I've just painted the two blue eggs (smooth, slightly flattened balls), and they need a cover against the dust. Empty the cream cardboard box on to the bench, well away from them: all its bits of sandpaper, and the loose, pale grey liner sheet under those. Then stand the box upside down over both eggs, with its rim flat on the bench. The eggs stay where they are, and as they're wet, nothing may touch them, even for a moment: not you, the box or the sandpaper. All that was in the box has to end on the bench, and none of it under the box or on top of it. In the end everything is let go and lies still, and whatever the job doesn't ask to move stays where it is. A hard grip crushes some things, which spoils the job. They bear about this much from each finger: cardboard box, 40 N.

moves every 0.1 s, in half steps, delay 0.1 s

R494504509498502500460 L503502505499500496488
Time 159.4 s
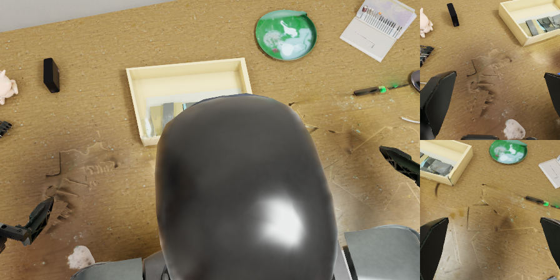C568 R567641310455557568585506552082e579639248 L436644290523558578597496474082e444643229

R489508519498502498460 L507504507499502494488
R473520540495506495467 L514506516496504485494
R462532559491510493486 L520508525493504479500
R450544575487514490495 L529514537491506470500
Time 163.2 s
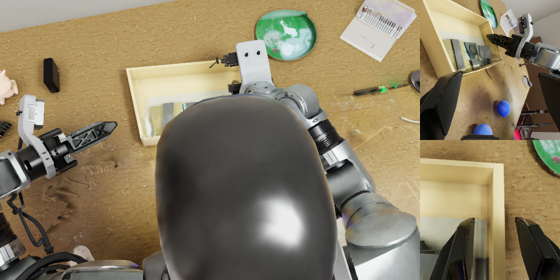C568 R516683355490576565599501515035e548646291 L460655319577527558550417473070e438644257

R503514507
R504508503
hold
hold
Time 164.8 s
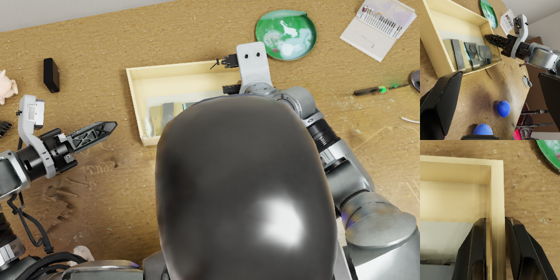C568 R516686356490576565599501514013e548646292 L460655319577527558550417473070e438644257

R500500500500500500492
R500500500500500500493
R500500500500500500495
R500500500500500500495
R500490500
R500482500
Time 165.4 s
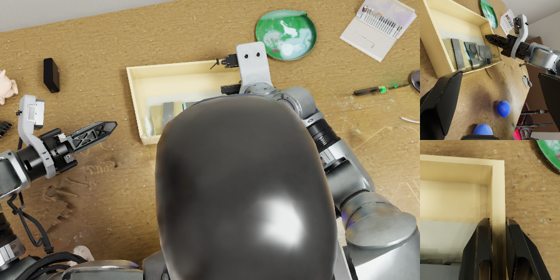C568 R516686356490576565599501514009e548646292 L460655319577527558550417473070e438644257

R500462502502498500492
R495444503504496503492
R490434513509484507492 L503504507501500494500e489488492
R485436516513474510492 L506508513500500490500e490488496
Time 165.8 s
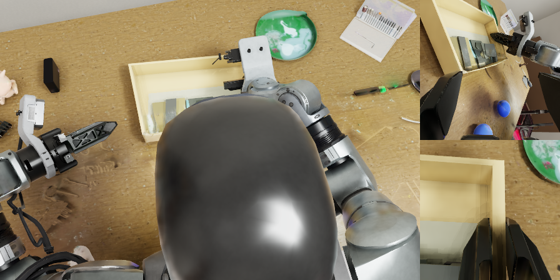C568 R517680356491575565599499515009e549645293 L460655319577527558550417473070e438644257

R486446522518464513492 L518518529498500473500
R476454523522454516492 L526526543496498461500
R478458527526452514492 L525532548494498459500
R479458529526450514492 L521538544492498462500
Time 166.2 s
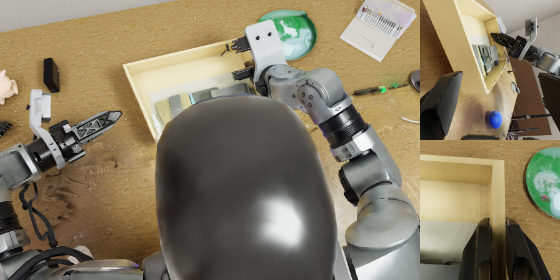C568 R517673360472568568593503536009e556641295 L463657326580514558535410473070e438644261

R480458527524454514492 L516532529492500472500
R486462526522458514492 L512526516495500483500
R489470520519470511492 L507514505497500491500
R493474517515480508492 L508506501
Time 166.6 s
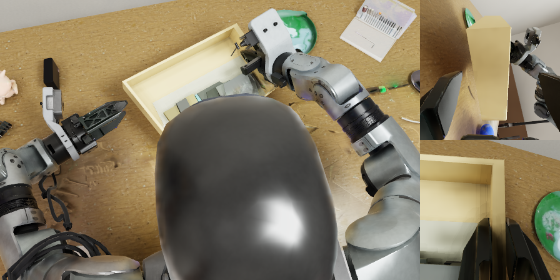C568 R514668363449556565580503560009e562637296 L465661331581504559521405477070e441645267

R496480512509490506492 L506502501
R500482510506496503492 L506500501
R501486508 L506500499
R503486509 L506500499
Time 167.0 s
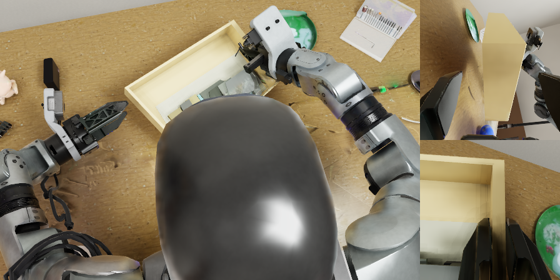C568 R513666364444553563576503565009e563636296 L465662331581503559521405477070e441645268

R503486509 L504498501
R501486508
R501488506
R501492504
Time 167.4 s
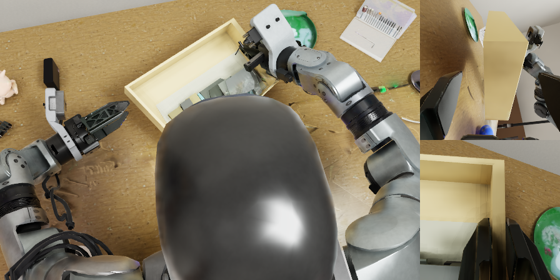C568 R513665365444552564576502565009e563636296 L466662331581503559520405477070e441645268

R502494502
hold
hold
hold
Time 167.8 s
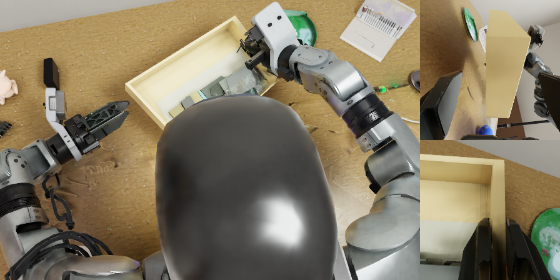C568 R514665365444552565576502565009e563635296 L466662331581503559520405477070e442645268

hold
L505500505
L511500508500502502500
L518498515
L523498520498502502500
L529498523
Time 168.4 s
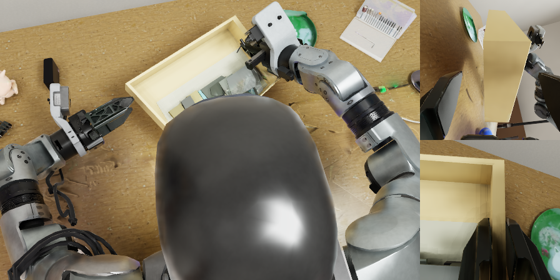C568 R514665365444552565576502565009e563635296 L468661333582503558520405476070e443645270

L527496524498502500500
L521498520
L516498515
L509502507
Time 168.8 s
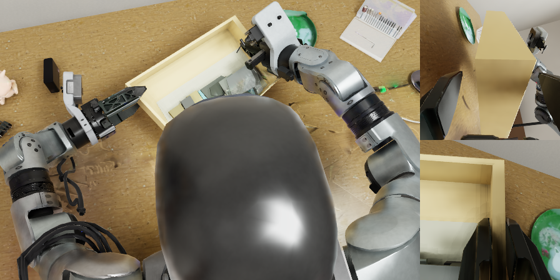C568 R514665365444551565576502565009e563635296 L473660337582503557520405476070e445645273

L503500505
hold
hold
L502498500500502500492
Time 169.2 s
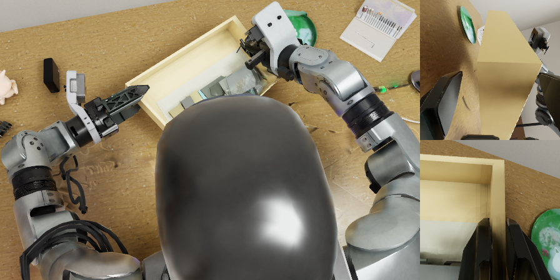C568 R514665365444551565576502565009e563635296 L473661337582504557520405477070e445645274

L502498500500502500492
L500498500500500500484
L498500500500500500484
L498498500500500500484
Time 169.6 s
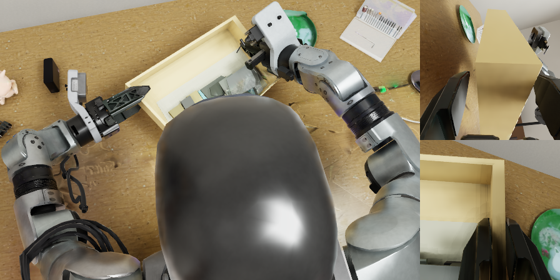C568 R514665365444551565576502565009e563635296 L474660337583504556520405477053e445645274

L498500500500500500484
L498500500500500500484
L498500500500500500487
L498500500500500500492
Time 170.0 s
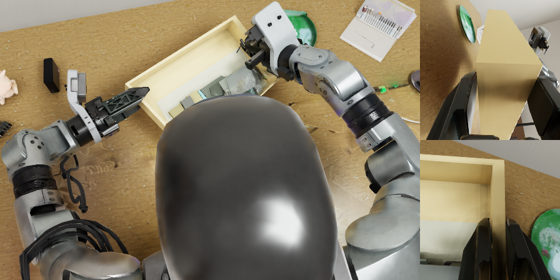C568 R514665365443551565576502565009e563635296 L474660337583504556520405477041e445645274

L500500500500500500492
L500500500500500500492
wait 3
R500500500500502500526
R502496498500502500526
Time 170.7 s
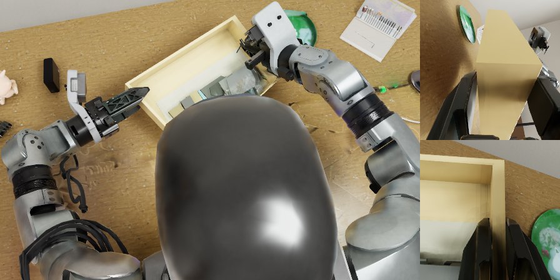C568 R514664365443551565576502565012e563635296 L474661337583504556520405477041e445645274

R507482491500500500519
R513472482
R533462469496502499500 L490494500503494505490
R547458457494504499500 L480492499505490507490
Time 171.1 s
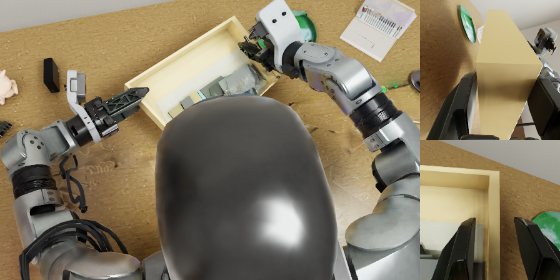C568 R516660364443551565576501565033e566634295 L473661337582505557521405478041e445645273

R572470444494508499500 L456476497510478514490
R587482437492510501500 L438464498515468521490
R588492441494512501500 L419456497520458529490
R581488450496512501500 L411448500525454532490
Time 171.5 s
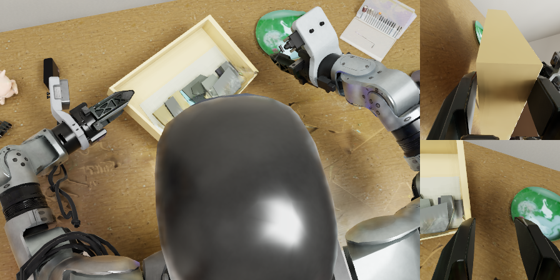C568 R530656354448555566580503560033e577631287 L465660336572512568535409479041e444648267

R556490468498508502500 L409454502525452534490
R537490482 L410462504527450535490
R515496492e502506486 L414480507525450534490
R511502496e499508494 L414492509525448536490
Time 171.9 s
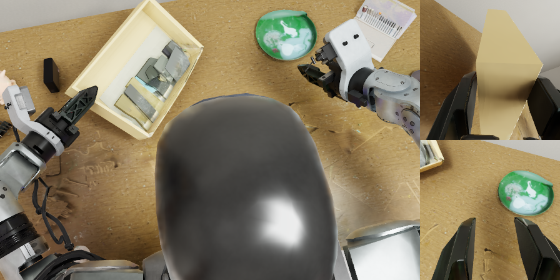C568 R539654348450555567582504557033e583629279 L450655336548515587558421482041e445650258

R510504500 L418502509520450540490
R512508500497504495500 L424504508520452542490
R510508500 L448502506517464543490
R510510500 L471502502515472547490
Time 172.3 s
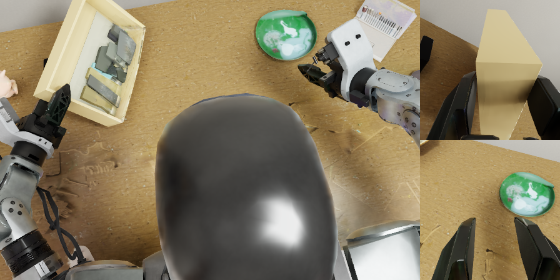C568 R539654348450554567582505557033e583630278 L437657337518512598578437493041e449654253

R508506499 L502500500510486550490
R506504499 L520496499508492554490
R506504501 L533494499506498554490
R504502501 L536494500506500554490
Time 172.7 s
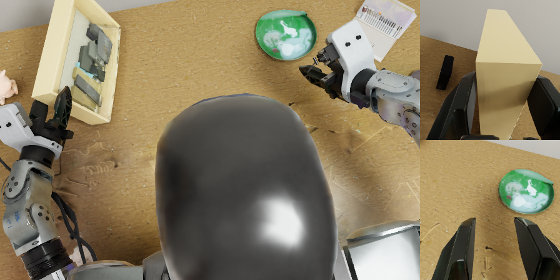C568 R540654348450555567582505557033e583630278 L437658337507511599592462498041e453656250

L538492500506500554490e522508487
L540492500506500552490e522508487
L539490498504498549490
L539488498505498547490
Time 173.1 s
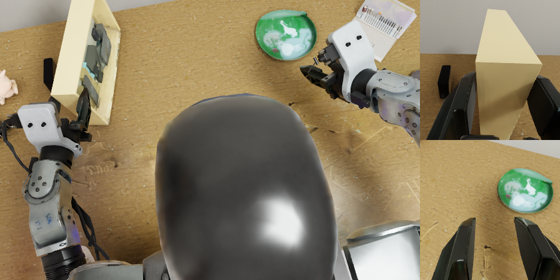C568 R540655348451556567582505556033e583630278 L443658338505511599599490496041e456657248

L543488497505500545490
L543488497505500543490
L543492497505500543490
L541492498505500545490
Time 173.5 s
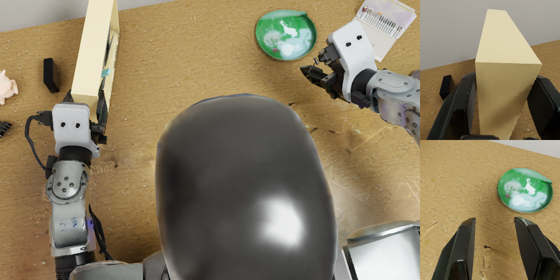C568 R540655348451556567582505556033e583630278 L450658337502512599599516496041e457657245

L539496498507500548490
L537498496506500550490
L537500496506500550490
L537500496506500552490
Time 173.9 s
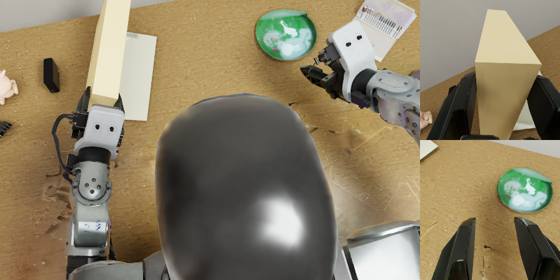C568 R540655348451556567583505556033e583630278 L456659337500511599590542495041e457657244

L535502495506500554490
L533506495504500553490
L533506495503500555490
L533506497505500556490
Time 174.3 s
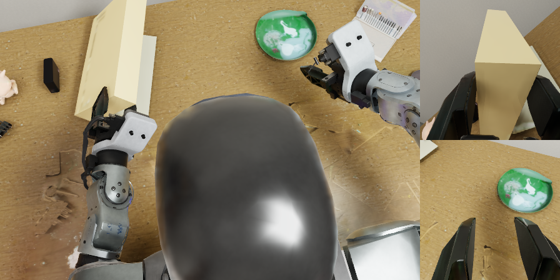C568 R540655348451556567583505556034e583630278 L462660337498509600573568495041e456657245

L537504496505500556490
L541504494503500555490
L543500486506502554490
L542498480508506552490
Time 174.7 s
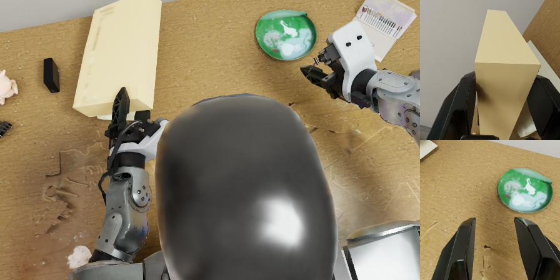C568 R540655348451556567583505556034e583630278 L468662337496507600547588495041e455656245

L538496453510520542490
L532496428511532534490
L530488401513548520490
L531478392517558511490
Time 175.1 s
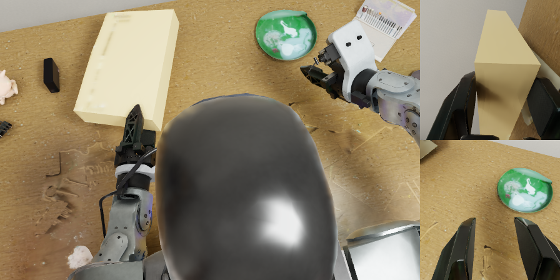C568 R540655348451556567583505556034e583630278 L472664328508506599522597492041e450651240

L526480387516560502490
L526480387516560501490e449410466
L523490392514558500490
L518500396512558504490
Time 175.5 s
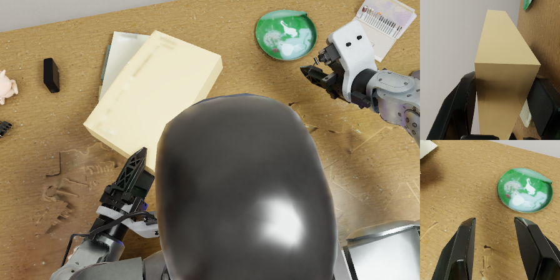C568 R540655348451556567583505556034e583630278 L476662308543501590513599493041e437636232

L519506404511558506490
L519516408507556507490
L518522410507554507490
L519526408505554507490
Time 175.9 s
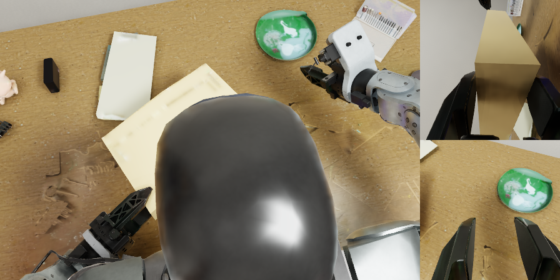C568 R540655348451556567583505556034e583630278 L479663293571498570506600497041e433628234

L516526411503550507490
L513524415501548506490
L511518433499536504490
L506514448497526504490
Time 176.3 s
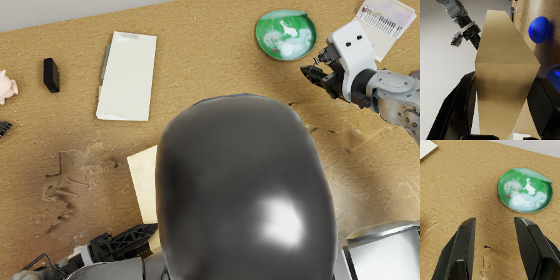C568 R540655348451556567583505556034e583630278 L481666280589499546500600501041e431627237

L503508468496512499490
L501506480496506499490
L500502486
L502502488
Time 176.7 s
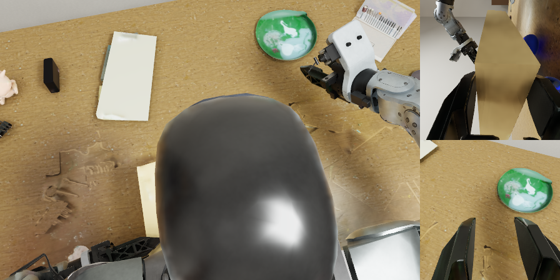C568 R540655348451556567583505556034e583630278 L482667276592501539498600502041e431626238

L502502488
L502502488
L500500490
L501500494
hold
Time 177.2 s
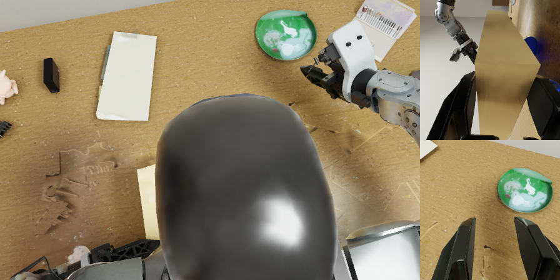C568 R540655348451556567583505556034e583630278 L482667275592501539499600501041e431626237

hold
hold
L500504500
L500506500500500502490
L502512500497500506490
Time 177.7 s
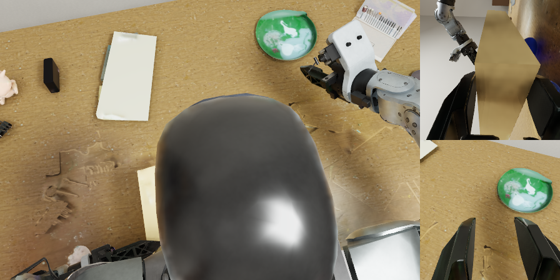C568 R540655348451556567583505556034e583630278 L482668275592501539499600500041e431626237

L502518500497500508490
L504524503496498510490
L504526503496498510490
L502528502496498512490
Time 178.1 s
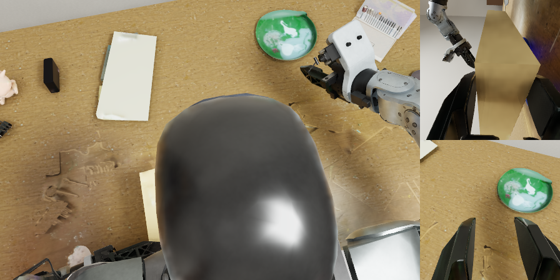C568 R540655348451556567583505556034e583630278 L483671275592505539495600498041e431628237

L502528502496500512490
L502528502496500512490
L504526503496500512490
L502520500497500508490
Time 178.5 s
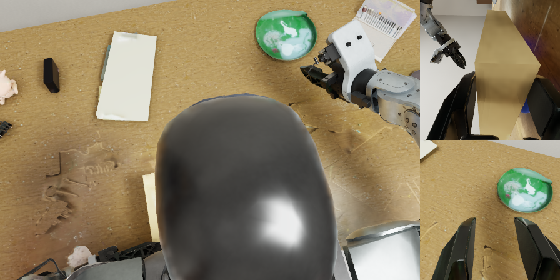C568 R540655348451556567583505556034e583630278 L483676275591512539489599495041e432629237

L502512500497500506490
L500506500
hold
hold
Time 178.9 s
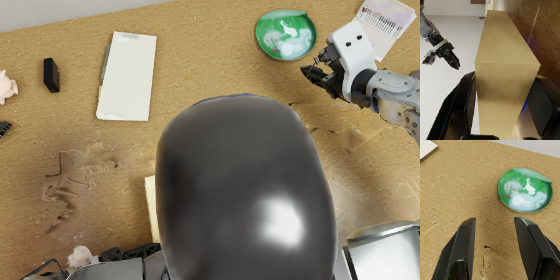C568 R540655348451556567583505556034e583630278 L483678275591515539486599494041e432630237

hold
L500502500500500502535
L500502500500500502535
L500500500500500500523
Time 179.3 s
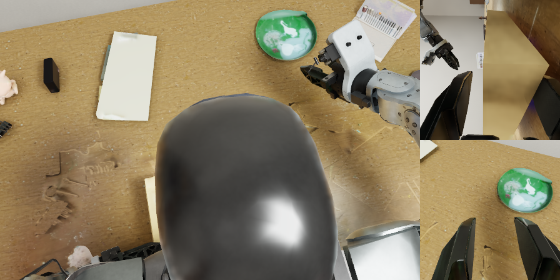C568 R540655348451556567583505556034e583630278 L483678275591516539486599494061e432630237

L500500502500500500505
hold
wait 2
L502502502499500506500
L502504502496500512500
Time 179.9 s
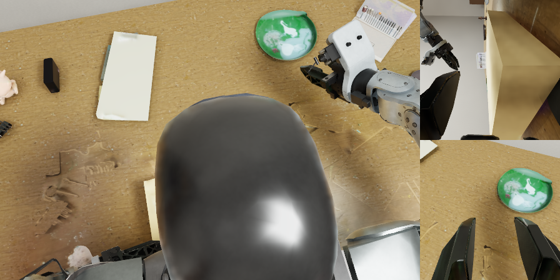C568 R540655348451556567583505556034e583630278 L483678275591516539485599494075e432629237

L505504505491498521500
L507508507487498528500
L509506507487498532500
L507508507488498535500
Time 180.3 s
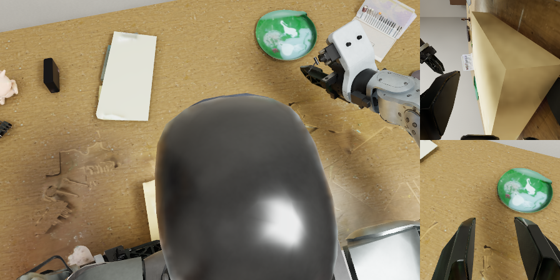C568 R540655348451556567583505556034e583630278 L484680274587532536470595487075e431626237

L501506506489498531500
L497504506490498527500
L489504502493498519500
L484502498496498512500
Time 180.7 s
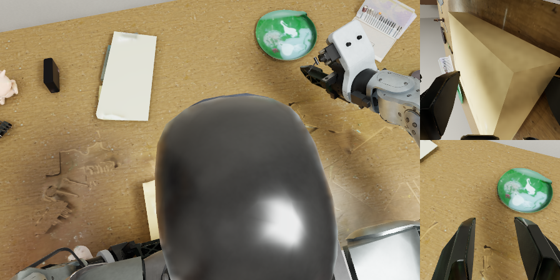C568 R540655348451556567583505556034e583630278 L483682274580551533453586480075e429620238

L480500497
L478500497
L470492495
L465486492
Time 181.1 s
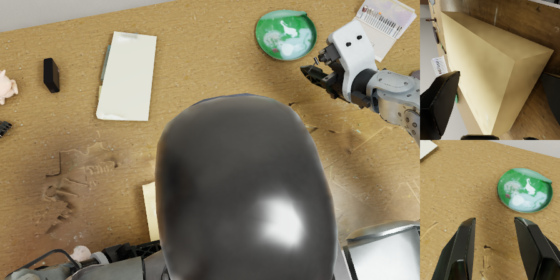C568 R540655348451556567583505556034e583630278 L480682273578554532450584479075e429616241

L455464491
L450446496504498499500
L462442510511498498500
L466450521514490498500e526458589
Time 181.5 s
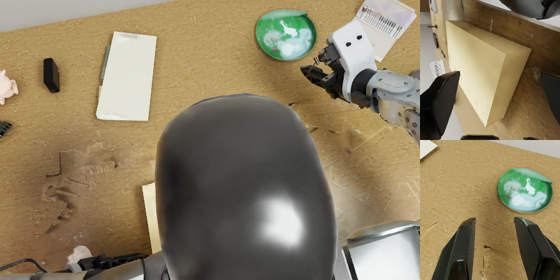C568 R540655348451556567583505556034e583630278 L473675268579555527449583478075e429604253

L477472502504486499500
L486490496500492500500
L494498497
hold
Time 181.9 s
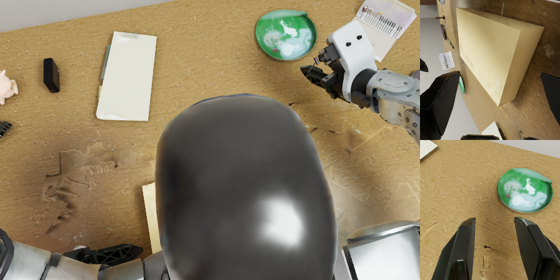C568 R540655348451556567583505556034e583630278 L470671270578554532450584480075e432599264

L496502497
L496502497
hold
hold
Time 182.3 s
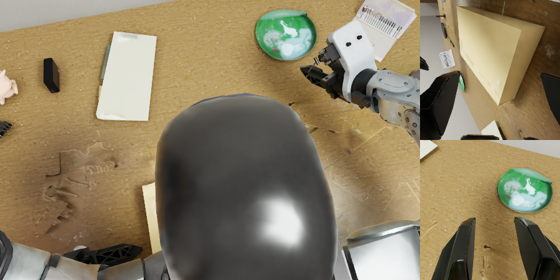C568 R540655348451556567583505556034e583630278 L469671270578553533451585479075e432599263

hold
hold
hold
hold
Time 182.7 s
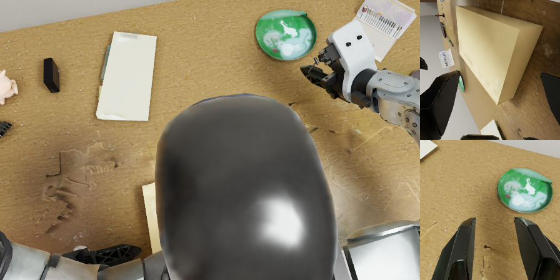C568 R540655348451556567583505556034e583630278 L469671270577554534451584479075e432599263

hold
hold
hold
hold
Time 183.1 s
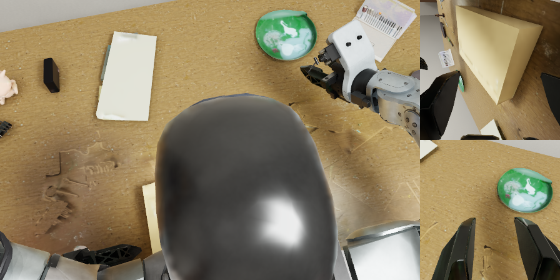C568 R540655348451556567583505556034e583630278 L469671270577554534451584479075e432599263

hold
hold
hold
hold
